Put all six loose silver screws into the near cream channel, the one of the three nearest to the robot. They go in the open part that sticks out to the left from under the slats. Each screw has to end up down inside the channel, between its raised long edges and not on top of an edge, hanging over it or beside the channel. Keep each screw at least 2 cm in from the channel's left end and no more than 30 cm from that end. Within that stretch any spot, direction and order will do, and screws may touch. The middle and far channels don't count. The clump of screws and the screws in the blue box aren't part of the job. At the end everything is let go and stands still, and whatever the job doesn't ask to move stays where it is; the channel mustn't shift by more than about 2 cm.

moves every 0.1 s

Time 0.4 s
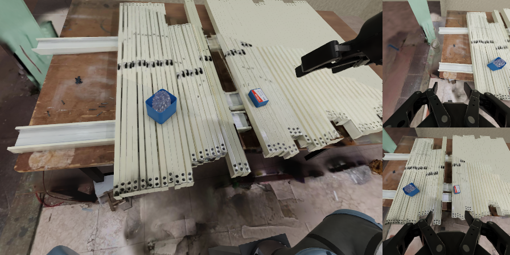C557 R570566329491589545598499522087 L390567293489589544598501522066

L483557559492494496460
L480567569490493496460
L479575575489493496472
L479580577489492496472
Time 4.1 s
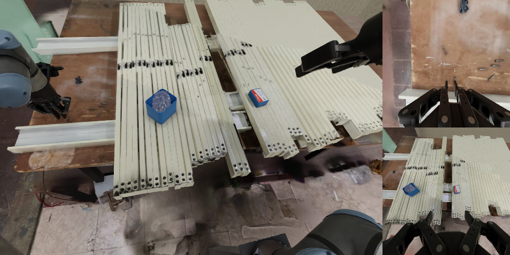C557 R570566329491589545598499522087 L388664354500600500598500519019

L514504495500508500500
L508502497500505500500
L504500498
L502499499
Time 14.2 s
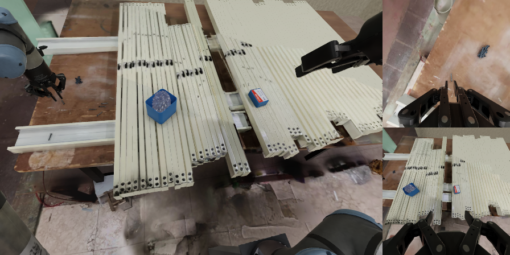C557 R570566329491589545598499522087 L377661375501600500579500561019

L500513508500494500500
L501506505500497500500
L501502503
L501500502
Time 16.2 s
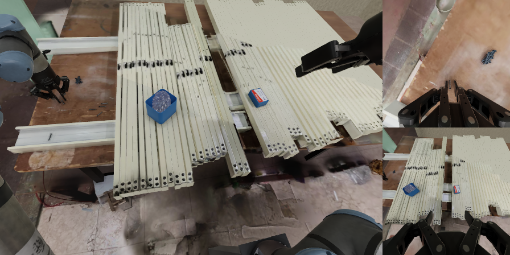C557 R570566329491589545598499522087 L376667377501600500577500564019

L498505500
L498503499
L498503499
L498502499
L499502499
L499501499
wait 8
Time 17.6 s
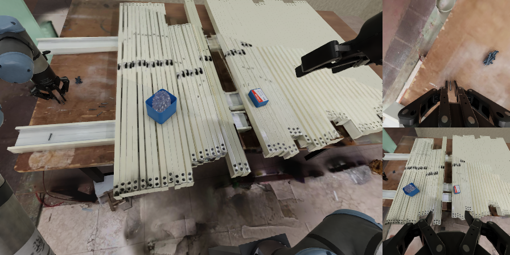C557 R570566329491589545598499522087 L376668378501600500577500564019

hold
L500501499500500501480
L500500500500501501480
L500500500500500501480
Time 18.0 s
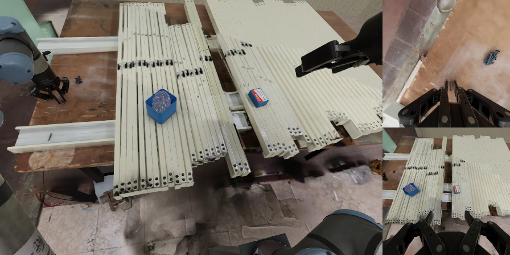C557 R570566329491589545598499522087 L376668377500600500577500564013

hold
L501488500500500500494
L501478499
L501460485
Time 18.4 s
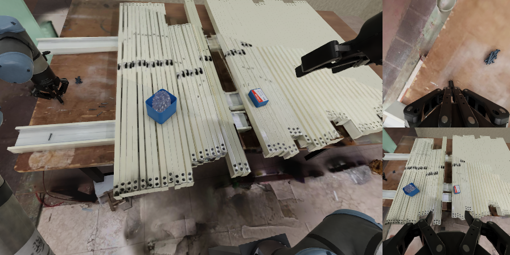C557 R570566329491589545598499522087 L376667376500600499577500564003

L499444473
L498450448
L497462427
L496476411
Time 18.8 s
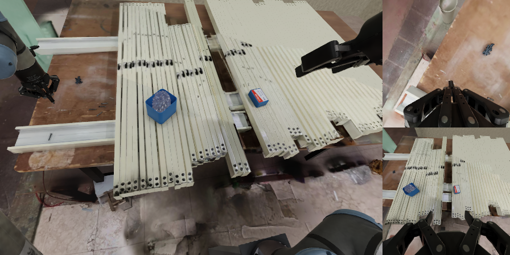C557 R570566329491589545598499522087 L375656366500600499577500564003

L496487402
L496497403
L496505407
L497517425
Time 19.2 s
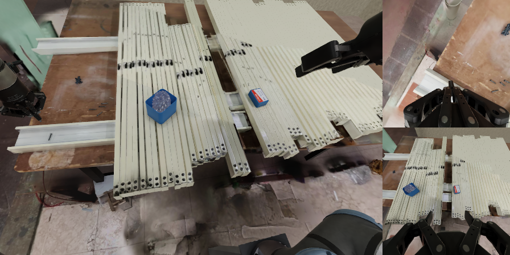C557 R570566329491589545598499522087 L374655343500600499577500564003

L498528442
L499530463
L499529478
L500520489
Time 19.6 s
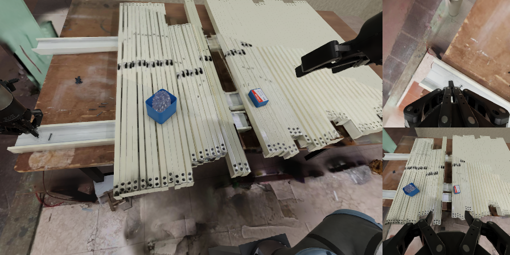C557 R570566329491589545598499522087 L374661332500600499577500564003

L500513495
L500507498
L500503499
hold
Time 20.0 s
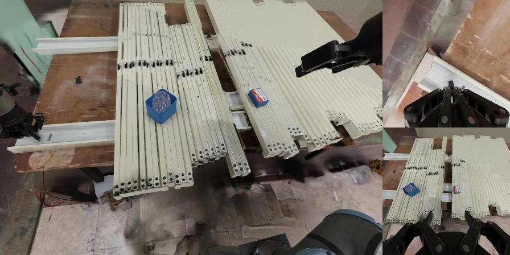C557 R570566329491589545598499522087 L374664331500600499577500564003

hold
hold
hold
L500500501500500501517
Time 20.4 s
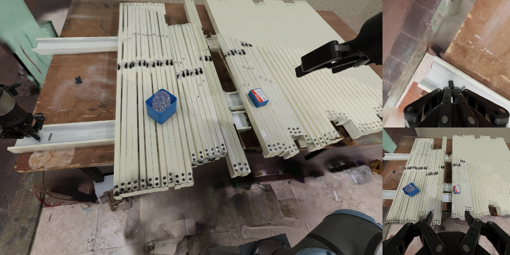C557 R570566329491589545598499522087 L374664331500600499577500564003

L500500501500500501517
L501489502500508501517
L503478503500516501517
L520468515500527500505
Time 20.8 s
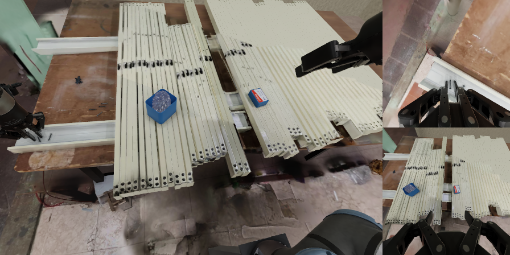C557 R570566329491589545598499522087 L374662331500600499580501560019

L536459528500536500500
L555467542500543500500
L570476553500549500500
L580485560500553500500
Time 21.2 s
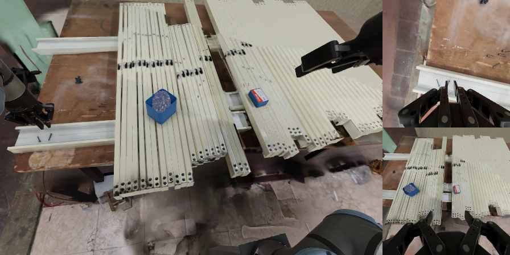C557 R570566329491589545598499522087 L385655339500600500595501530019

L586493563500555500500
L587499564500556500500
L586503563500555500500
L573515553500552500500
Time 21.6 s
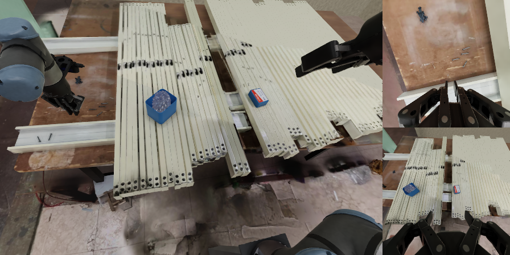C557 R570566329491589545598499522087 L405654355499600500599501485019

L560527543500548500500
L541531530500539500500
L527532519500530500500
L515523511500520500500
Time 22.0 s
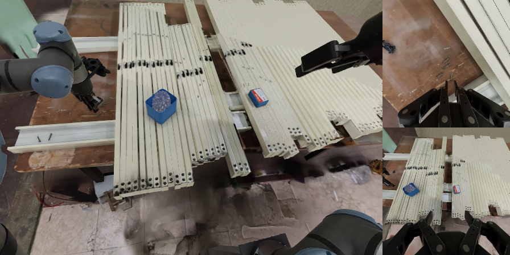C557 R570566329491589545598499522087 L416661363499600500588500452019

L508515506500512500500
L505508504500506500500
L503503503501503500500
L502501502
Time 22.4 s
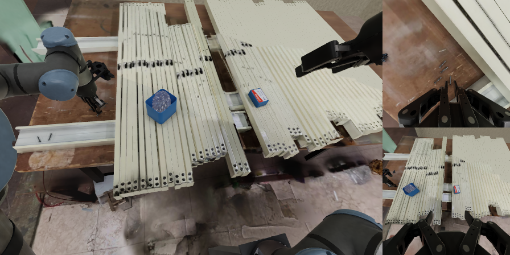C557 R570566329491589545598499522087 L418664364499600500584500446019

L501500502
hold
hold
hold
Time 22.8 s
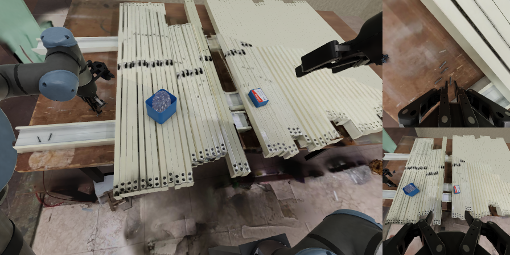C557 R570566329491589545598499522087 L418664364499600500584501446019

hold
L503504501499502500500
L504508503
L505512504499503500500
L504513504499503499500
L503511504
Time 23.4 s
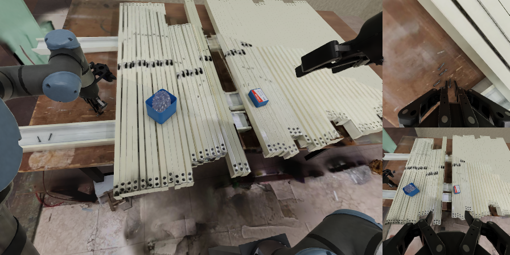C557 R570566329491589545598499522087 L419666364500600499583500444019

L502509503
L501506502
L501503502
L500502501
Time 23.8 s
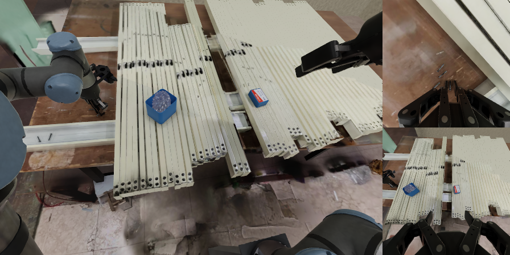C557 R570566329491589545598499522087 L419668365500600499582499443019

hold
hold
hold
L500500501500500501480
L500500501500501500480
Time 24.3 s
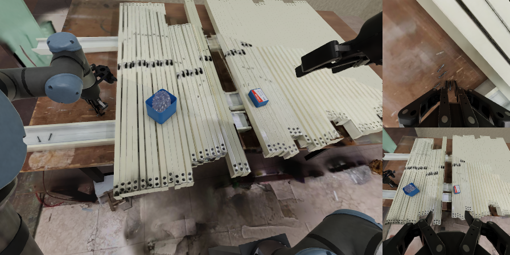C557 R570566329491589545598499522087 L419668365500600499582499443019

L500499501500500500480
hold
L500488500500500500494
L499477499
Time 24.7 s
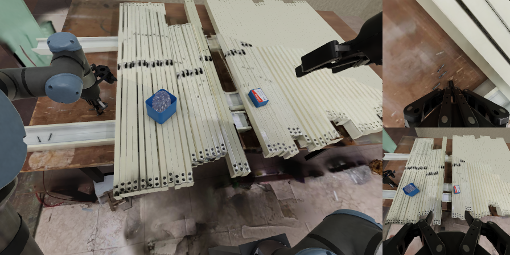C557 R570566329491589545598499522087 L419668365500600499582499443003

L492459486
L485444474
L472451452
L463464433
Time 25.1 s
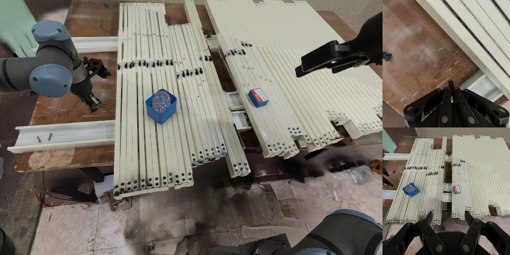C557 R570566329491589545598499522087 L416657359500600499582499443003

L458482424
L457497421
L464514435
L472526448501500501497
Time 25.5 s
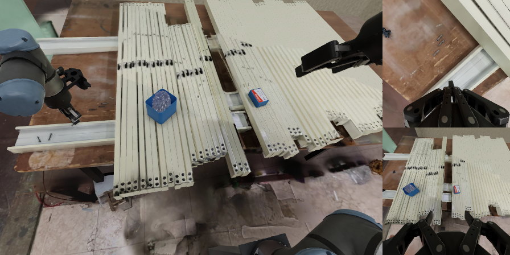C557 R570566329491589545598499522087 L406656342500600499582499443003

L481530466
L488529479
L493521488
L496514494
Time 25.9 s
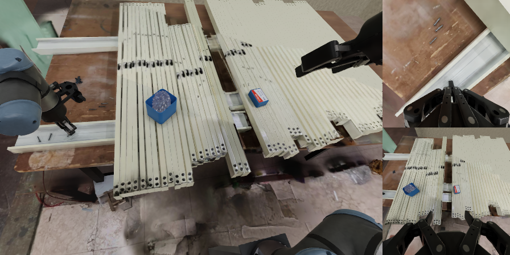C557 R570566329491589545598499522087 L403662335500600500582500442003

L498508496
L499504498
L499502499
hold
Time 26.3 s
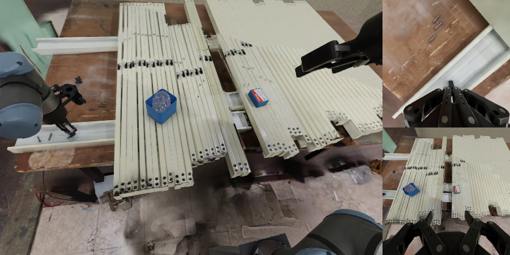C557 R570566329491589545598499522087 L402664335500600500582500442003

hold
hold
L499501499500500500517
L500502499500500500517
L500497500500491500517
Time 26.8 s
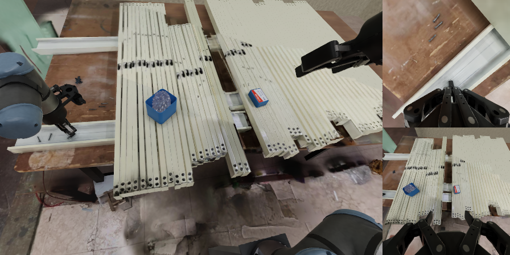C557 R570566329491589545598499522087 L402664335500600500582500443008

L500491500500482500517
L501483503500469500505
L502474506500460500500
L504469518500452500500
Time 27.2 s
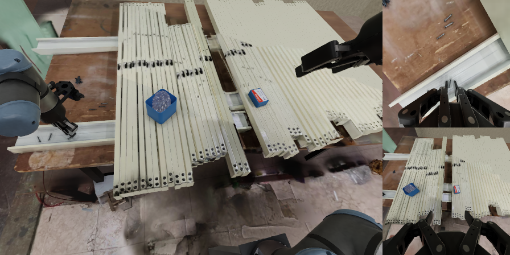C557 R570566329491589545598499522087 L402661335500600500592500462019

L508468527500446500500
L511474539500440500500
L514480547501436500500
L515488553500433500500
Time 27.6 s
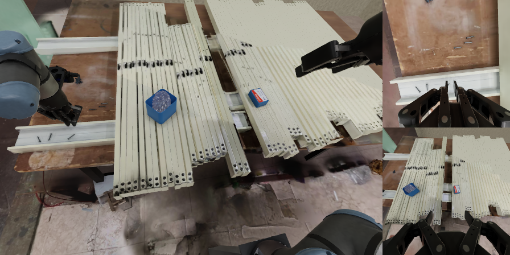C557 R570566329491589545598499522087 L404655343500600499600500509019

L517493557500431500500
L517497558500429500500
L517500557500429500500
L516506553500430500500
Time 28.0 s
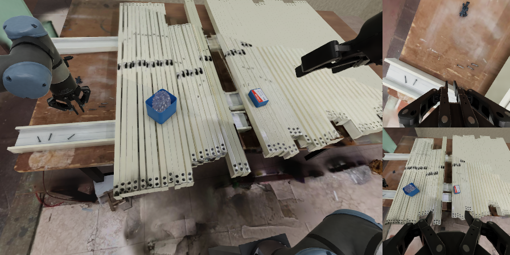C557 R570566329491589545598499522087 L407654357500600499578501563019

L515511548501431500500
L513517539501434500500
L510521530500437500500
L508523521500442500500
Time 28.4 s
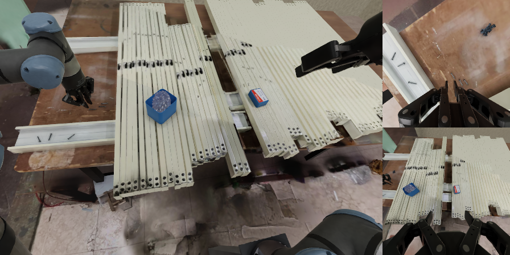C557 R570566329491589545598499522087 L410658366500600499532501595019

L506522515500446500500
L504519509500457500500
L503515506501466500500
L502510503501478500500
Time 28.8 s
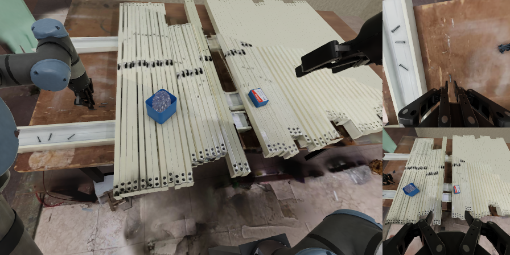C557 R570566329491589545598499522087 L411663369500600499494501600019

L502506502501487500500
L502504501500493500500
L502502500500497500500
L502501500
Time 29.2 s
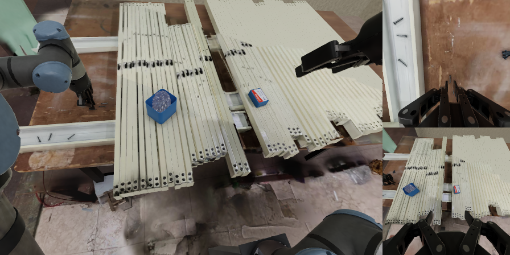C557 R570566329491589545598499522087 L411664369500600500486500599019

L502500500
L502500500
L502500500
L502500500
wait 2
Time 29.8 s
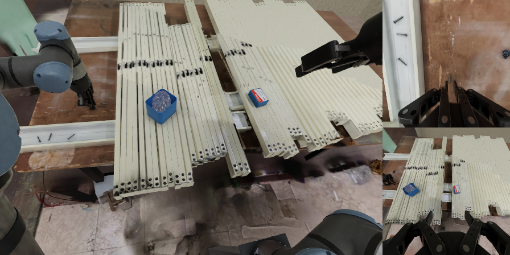C557 R570566329491589545598499522087 L411664369500600500486500599019

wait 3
L498504500
L496508500
L495511500500501500500
L495514499
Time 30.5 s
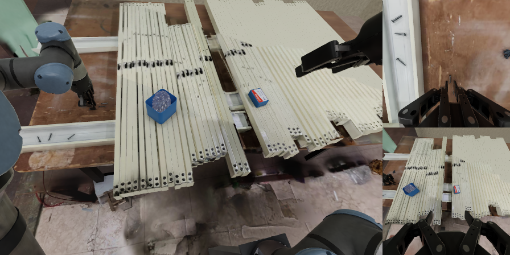C557 R570566329491589545598499522087 L411665369500600500486500599019

L495512499
L497510499
L497507500
L498505500
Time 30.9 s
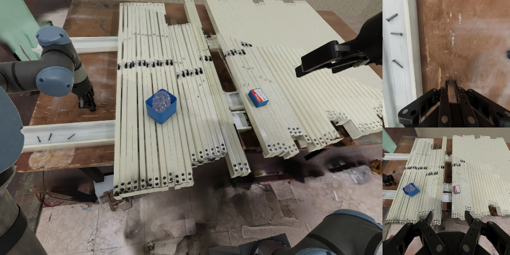C557 R570566329491589545598499522087 L410667369500600500487500599019

L498503500
L498502500
hold
hold
L499501500500501500481
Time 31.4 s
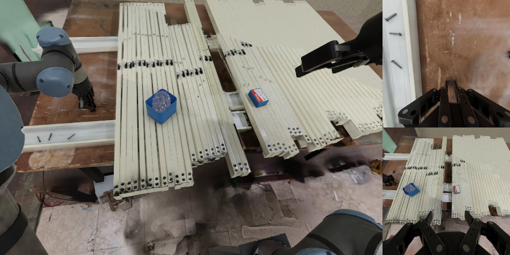C557 R570566329491589545598499522087 L410668369500600500487500599019

L499500500500501500481
L500500500500501500481
hold
L500490499500500500494
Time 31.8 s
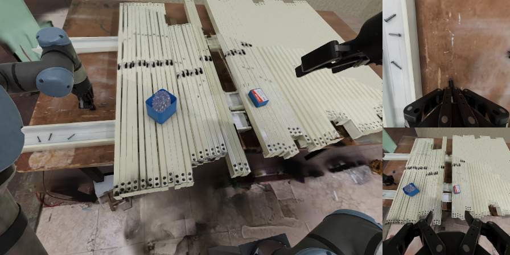C557 R570566329491589545598499522087 L410668369500600500488500599002

L500481498
L495463489
L490448480
L480452460
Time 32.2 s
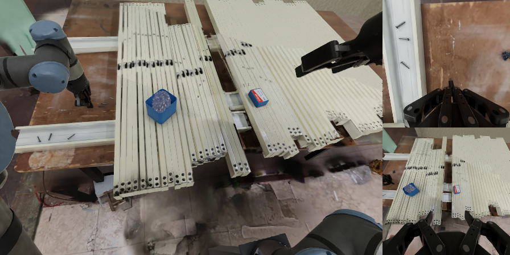C557 R570566329491589545598499522087 L409661367500600500487500599003

L472462441
L465475428
L462485419
L463498422
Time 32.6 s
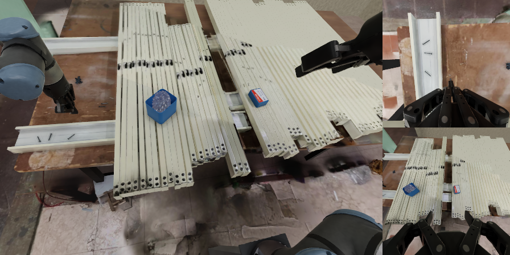C557 R570566329491589545598499522087 L401654351500600500487500599002

L466508427
L473520442
L480529457
L488529472
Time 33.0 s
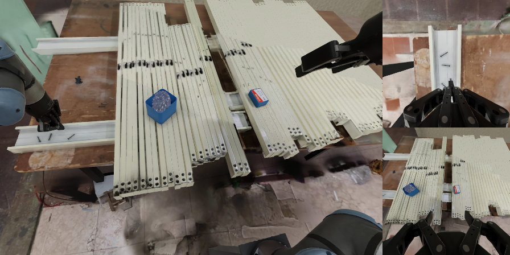C557 R570566329491589545598499522087 L394658336500600500487500599002

L493527484
L496519491
L498513496
L499507498
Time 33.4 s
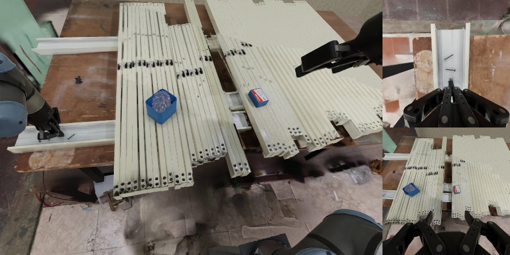C557 R570566329491589545598499522087 L393663333500600500487500599002

L500503499
hold
hold
hold
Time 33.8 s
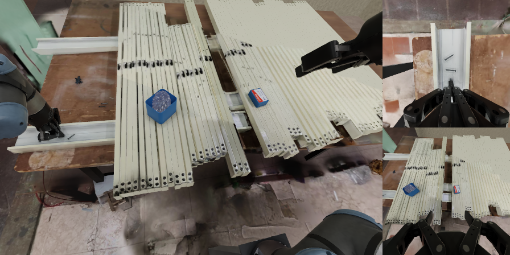C557 R570566329491589545598499522087 L393664333500600500487500599002

L500500500500500499517
L500500500500500499517
L501489502500500499517
L502478503500501500517
